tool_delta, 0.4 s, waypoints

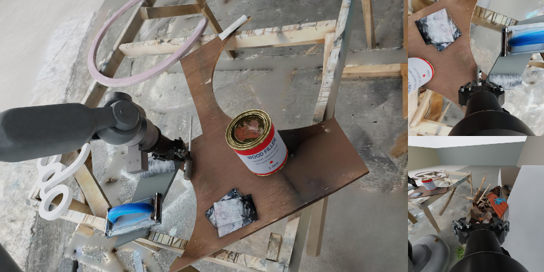R 374 563 -122, 4 59 81, 100 1 -6, 101. L -415 690 507, 1 97 22, -100 0 4, 19. Camera 706, -38 71 59, 89 46 0

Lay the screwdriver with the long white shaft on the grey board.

L483499430500500500481
